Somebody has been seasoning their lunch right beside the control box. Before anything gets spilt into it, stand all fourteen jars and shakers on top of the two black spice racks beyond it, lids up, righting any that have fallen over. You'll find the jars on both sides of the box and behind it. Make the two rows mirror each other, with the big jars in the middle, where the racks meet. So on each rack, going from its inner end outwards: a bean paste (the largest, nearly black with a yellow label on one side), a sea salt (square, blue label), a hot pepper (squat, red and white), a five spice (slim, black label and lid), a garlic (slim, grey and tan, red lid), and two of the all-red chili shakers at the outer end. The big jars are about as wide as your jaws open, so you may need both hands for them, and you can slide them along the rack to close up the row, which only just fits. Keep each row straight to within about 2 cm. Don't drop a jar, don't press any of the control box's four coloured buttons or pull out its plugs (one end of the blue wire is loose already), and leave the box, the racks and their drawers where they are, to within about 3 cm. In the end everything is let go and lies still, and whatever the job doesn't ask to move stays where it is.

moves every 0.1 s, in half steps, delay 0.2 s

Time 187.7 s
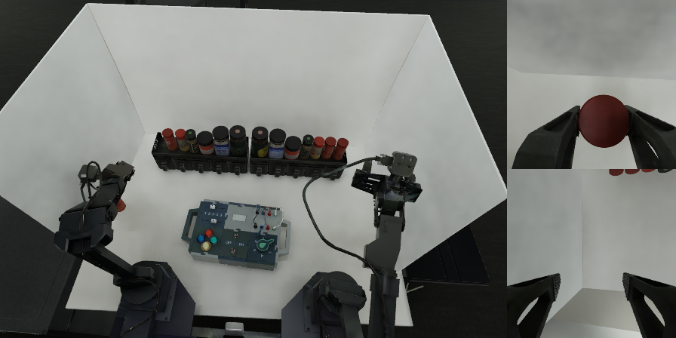C557 R586660355529531590405501531066 L371731370445584503513505599041

L530440656509588500490
L535440652510586498490
L533442642508580497490
L530444631510576498490
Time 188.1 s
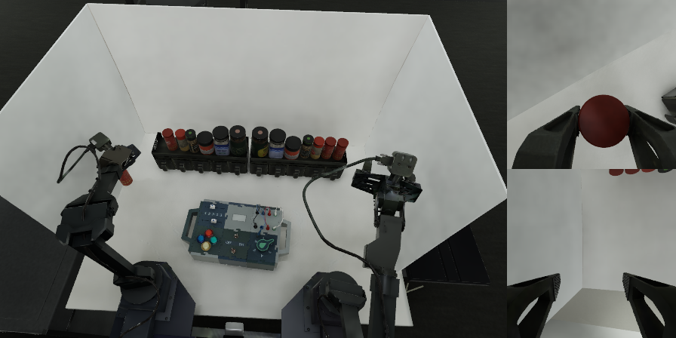C557 R586660355529531590405501531066 L376724394457585531565504576041

L530446620508574497490
L530448611508572497490
L533450601508572493490
L532454594507574490490
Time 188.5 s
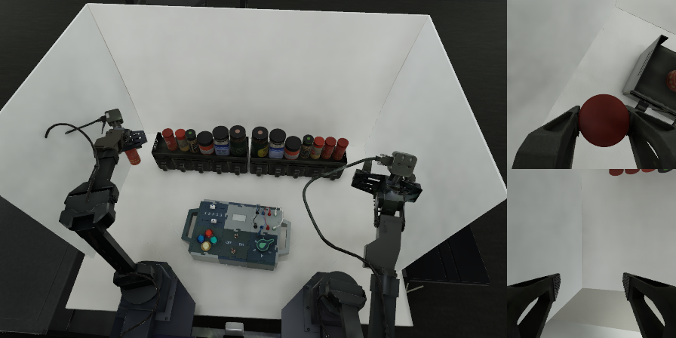C557 R586660355529531590405501531066 L383719415479586547594504534041

L531456582507578490490
L531460573508582493490
L534462561510584494490
L533466554512586495490
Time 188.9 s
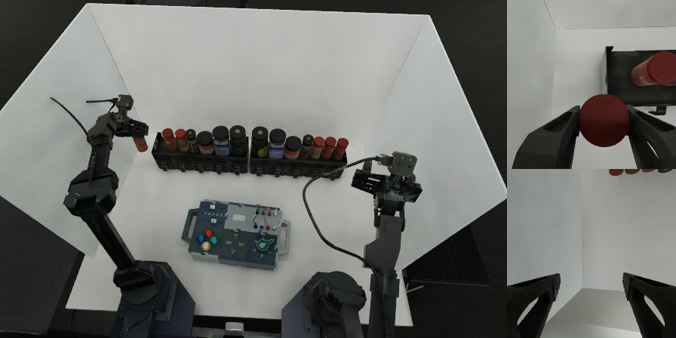C557 R586660355529531590405501531066 L389717428508587548599500484041

L533470545514584496490
L534476538514584496490
L532484530514572496490
L528494524512564495490
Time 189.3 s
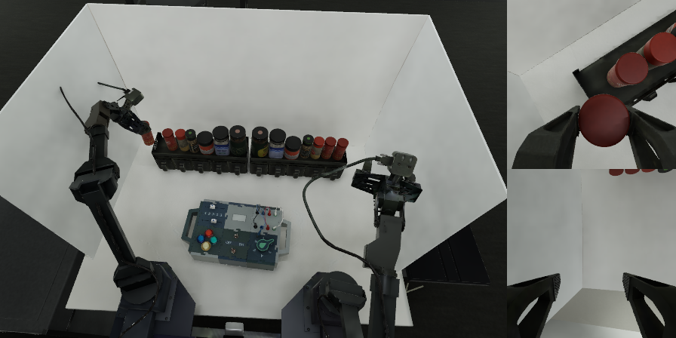C557 R586660355529531590405501531066 L395717435535586537575497434041

L519496519512544495490
L512502515512528495490
L506488514513512498490
L501474514513504498490
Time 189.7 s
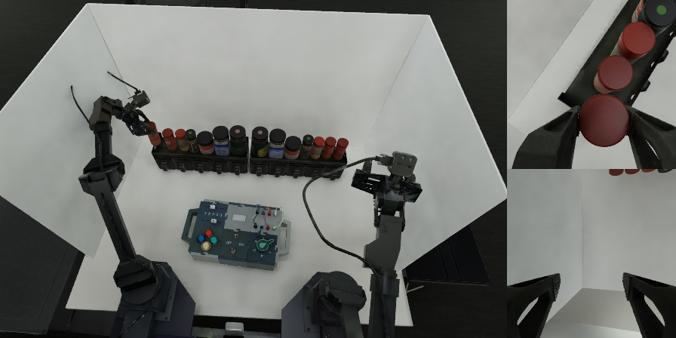C557 R586660355529531590405501531066 L400722437549584523547496412041

L500464513512500499490
L500464513512500499490
L498464512512500499490
L498466512510500498490
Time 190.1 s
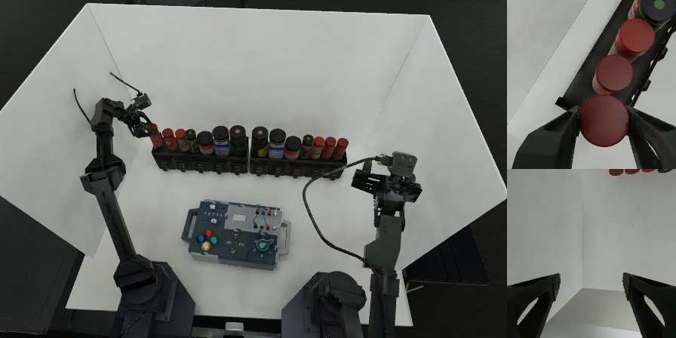C557 R586660355529531590405501531066 L400724437551583521544496410041

L499470511509500500490
L500478504
L499486502
L502486501
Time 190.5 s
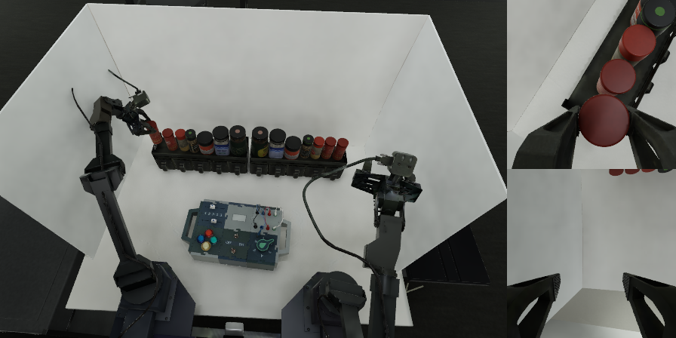C557 R586660355529531590405501531066 L400722439552582524544499410041

L500488500
L502486501
L500492500
L500496500
hold
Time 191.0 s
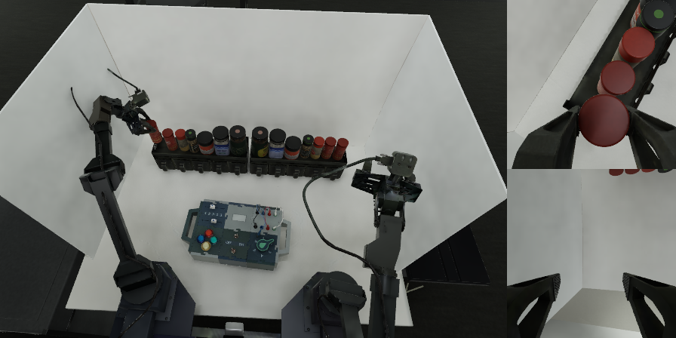C557 R586660355529531590405501531066 L400721439552582525544500410041

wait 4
L505510498
L511514497
L516518495
L519524494
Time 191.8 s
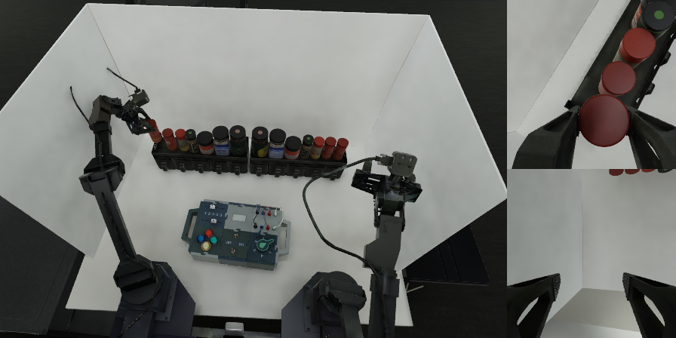C557 R586660355529531590405501531066 L400720439551582526544501410041

L518518496
L514512496
L515508497
L513506498
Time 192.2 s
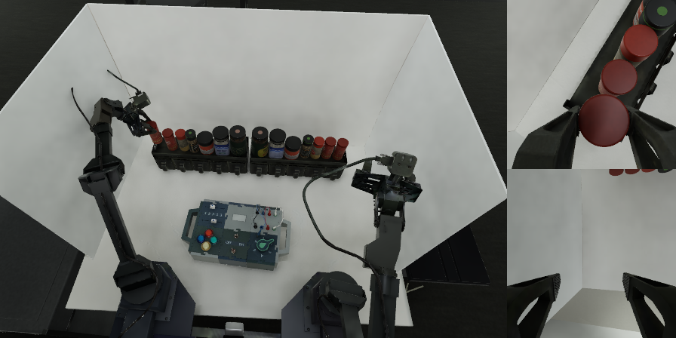C557 R586660355529531590405501531066 L400722439551582527545501411041

L513520498
L511534497
L508544497
L508552497
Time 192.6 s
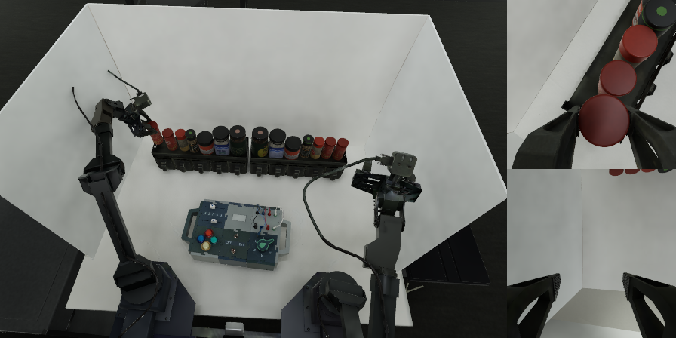C557 R586660355529531590405501531066 L401723438551582526544501410041

L508552497
L505554496
L505544496494500499490
L505538496494500499490
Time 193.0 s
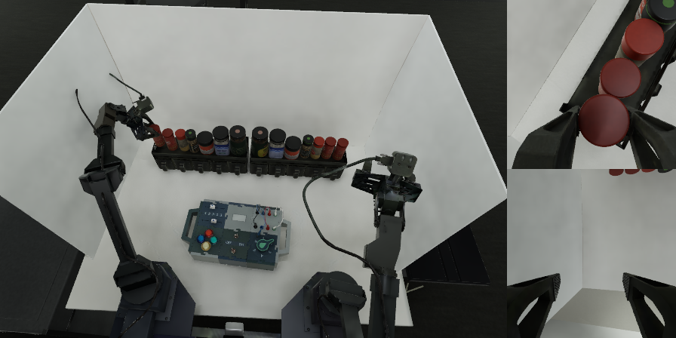C557 R586660355529531590405501531066 L402728439551582527544503410041

L505534496492500498490
L505532496492500498490
L505530496494500499490
L505528496494500499490
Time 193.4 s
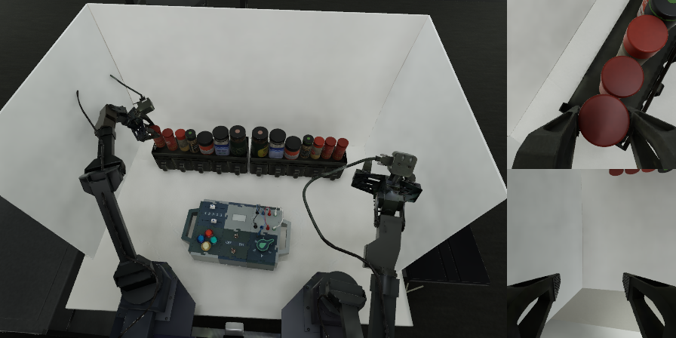C557 R586660355529531590405501531066 L402729439551582528544503410041

L505522496
L504516497
L504510497
hold
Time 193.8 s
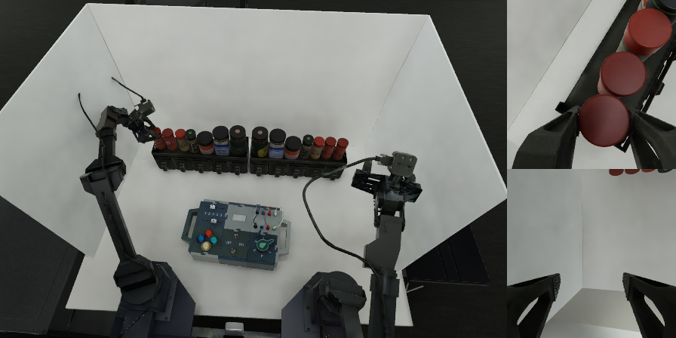C557 R586660355529531590405501531066 L402732438551582526544501410041

hold
hold
hold
hold
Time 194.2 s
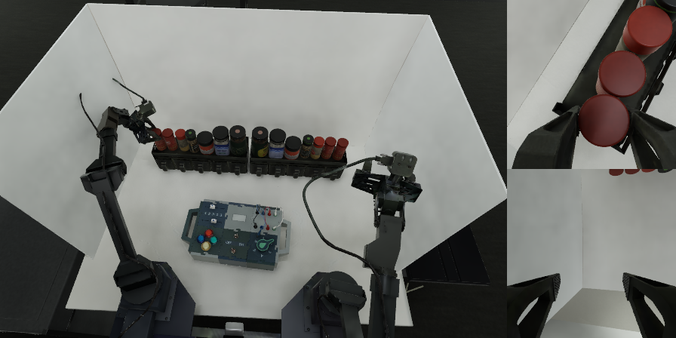C557 R586660355529531590405501531066 L402733438551582525544500410041

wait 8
L498498499500500500514
L498498499500500500513
L500498500500502500512
hold
hold
L498498504
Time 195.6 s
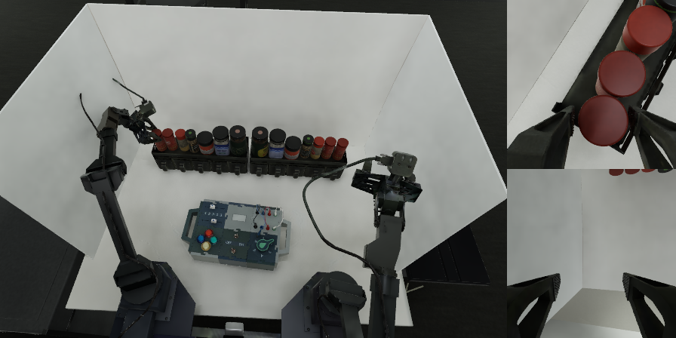C557 R586660355529531590405501531066 L402733438551582525544500410052

L498500504
L496478500
L490460497
L481432488499498502500
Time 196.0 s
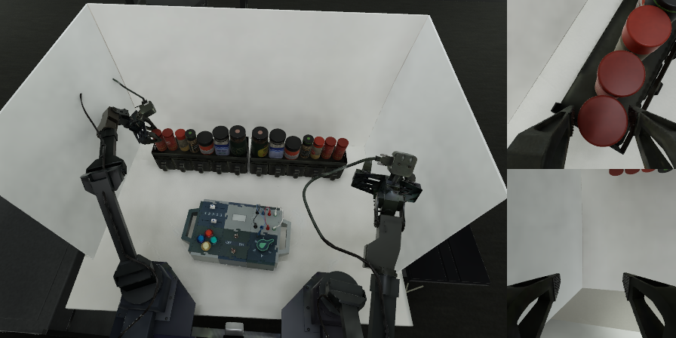C557 R586660355529531590405501531066 L402733438551582525544500410053

L475410482500498504500
L493390458488490523500
L517382439473482538500
L560384416467474555500
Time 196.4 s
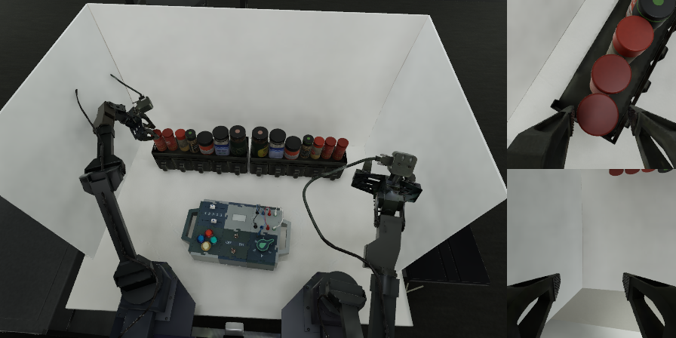C557 R586660355529531590405501531066 L401725435550584521544496410053

L594394403464470564500
L603400394475464568508
L599408389482460568508
L590408389499458563509
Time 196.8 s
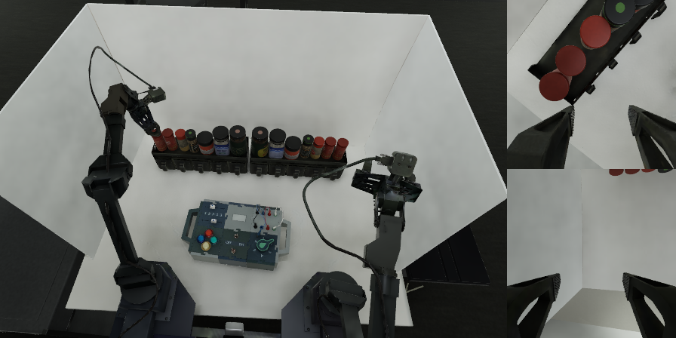C557 R586660355529531590405501531066 L411707422518598508562495422054

L586412389509458559505
L587412390525460552505
L587414390535464546500
L588414393548470532500
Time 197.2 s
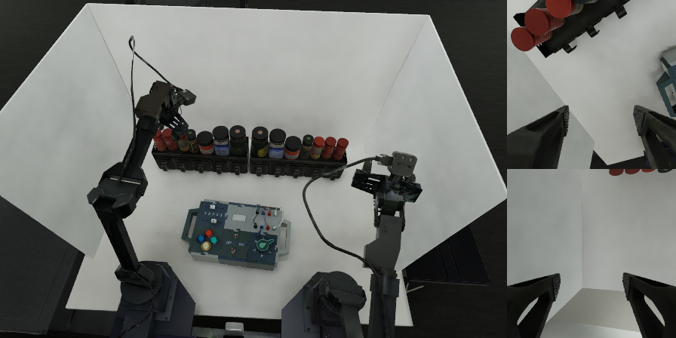C557 R586660355529531590405501531066 L430691403479598506578520441064

L586414394556474523500
L586416394562480506500
L586418396569486493500
L588418397569492476500
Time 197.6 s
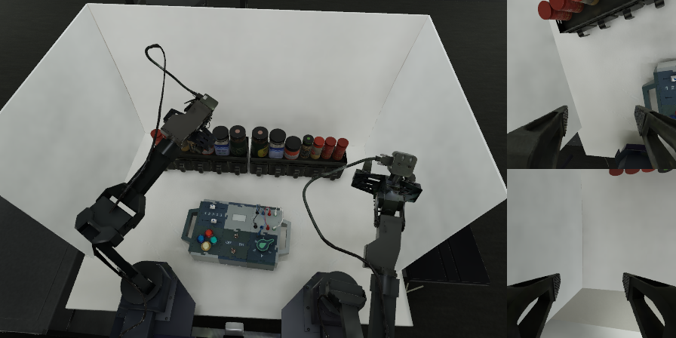C557 R586660355529531590405501531066 L448676383461588528582547467066

L589420400571498465500
L587424404564506452500
L584428409560510446500
L574440424549514447500
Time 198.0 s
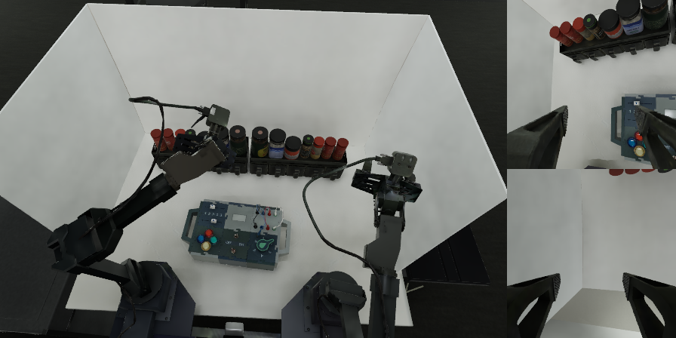C557 R586660355529531590405501531066 L464661363474575560592538492066

L563450436539514453500
L545466458527512467500
L535480473520510479500
L520494492513504493500
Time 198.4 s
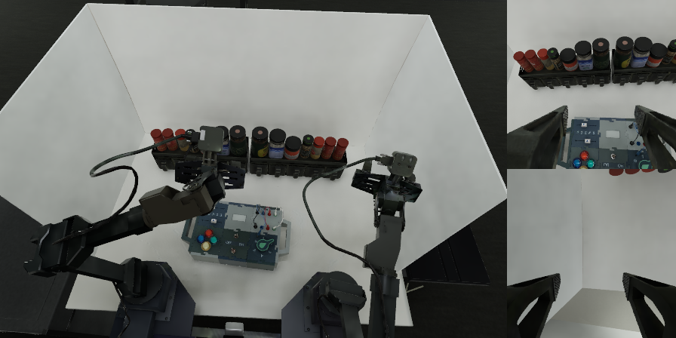C557 R586660355529531590405501531066 L477649349504560580599506491066

L511502501506500501500
L506506506504498505500
L506506506504498505500
L506506506504498505500
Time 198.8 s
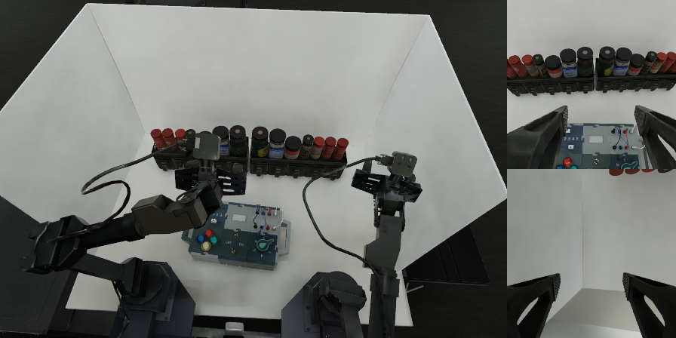C557 R586660355529531590405501531066 L479646346511556582599498487066

L506506506504498505500
L507508504503500506500
L505506503
L505504503
hold
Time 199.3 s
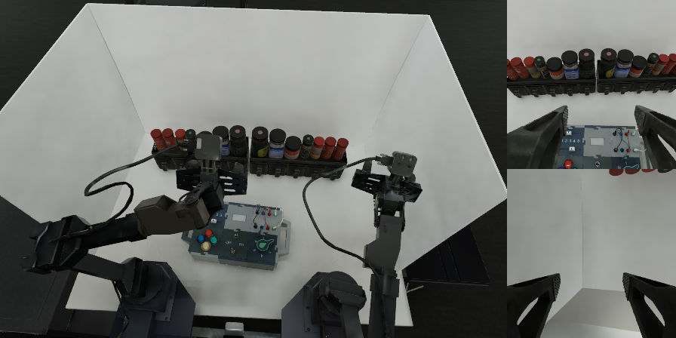C557 R586660355529531590405501531066 L480647346510555583599500488066

hold
hold
hold
hold
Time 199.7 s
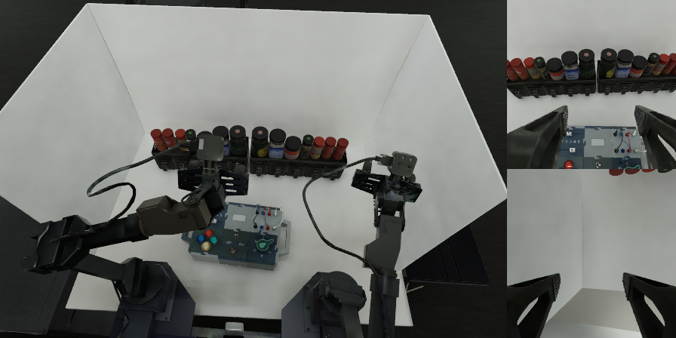C557 R586660355529531590405501531066 L480647346510555583599500488066

hold
hold
hold
hold
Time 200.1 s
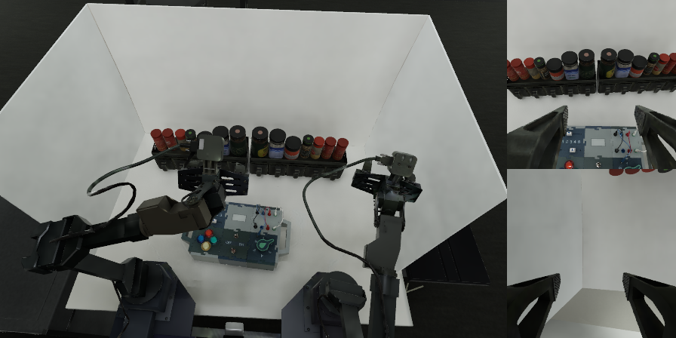C557 R586660355529531590405501531066 L480647346510555583599501488066

hold
hold
hold
hold
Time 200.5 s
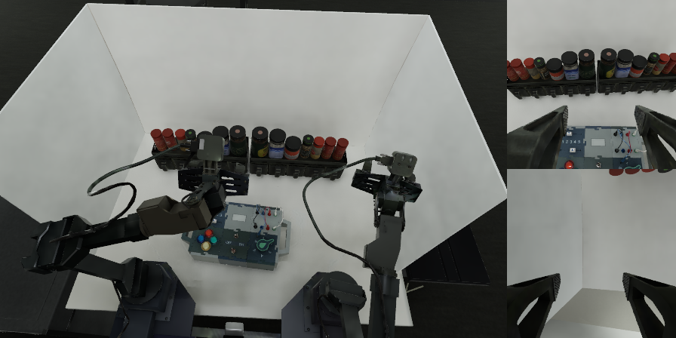C557 R586660355529531590405501531066 L480647346510555583599501488066

hold
hold
hold
hold
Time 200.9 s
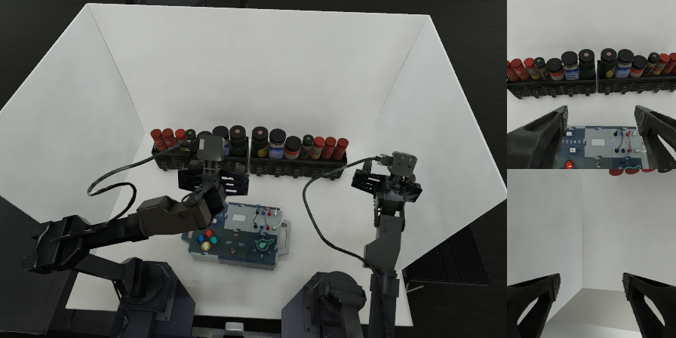C557 R586660355529531590405501531066 L480647346510555583599501488066

done
